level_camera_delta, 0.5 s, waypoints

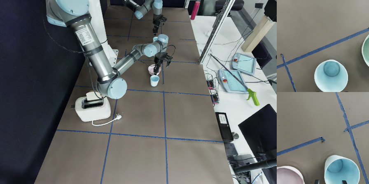R 159 888 835, -4 99 -9, -41 -10 -90, 40. L 190 863 1375, 5 99 10, -42 11 -90, 40. Camera 1015, 1 82 58, 100 -1 0

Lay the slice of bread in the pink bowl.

R362491384493477529501 L502497502500500500499
